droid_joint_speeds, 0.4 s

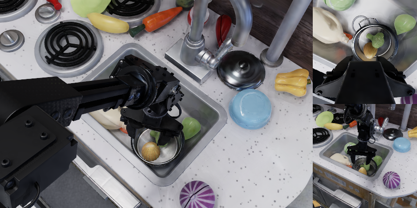R joints 5 21 27 7 49 -28, 283 41 16, -12 6 -99, 48 -87 -12, 39. Camera 138 -114 550, 33 31 -89, 68 -73 0

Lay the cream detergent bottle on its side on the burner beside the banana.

[0.03, 0.11, -0.19, 0.03, 0.27, -0.65, 0.24]
